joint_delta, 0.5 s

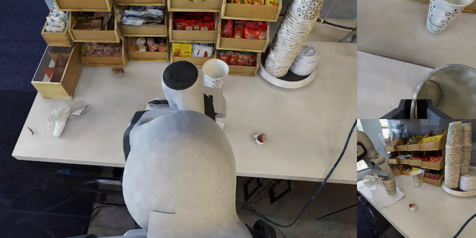R joints -3 -21 4 -166 -11 158 54, 389 5 132, 25 -9 -96, 2 -99 10, 2. Camera -6 4 804, 49 5 -87, 9 -100 0

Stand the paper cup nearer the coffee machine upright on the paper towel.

R477508533474468534554502
